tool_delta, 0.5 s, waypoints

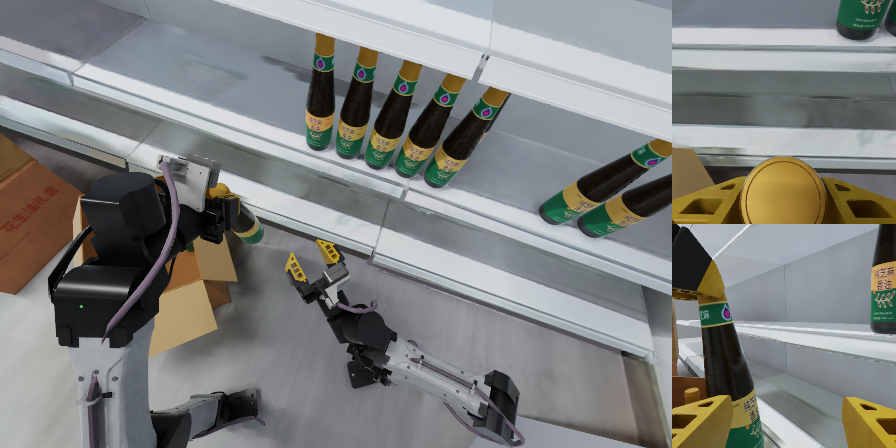R -3 512 200, -51 -33 80, 84 1 54, 55. L -164 431 271, 27 47 84, 95 -1 -30, 33. Camera 905, 10 88 46, 99 -11 0

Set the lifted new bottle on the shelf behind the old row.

R470489530510499502501 L505552517472497519467
